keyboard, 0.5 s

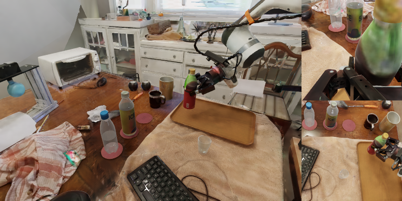R 167 357 652, -88 43 -22, -24 1 97, 57. Camera 532, -1 53 85, 100 2 0

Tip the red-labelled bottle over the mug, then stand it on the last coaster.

> a30 r71 w9 k11 e9 j4 x40
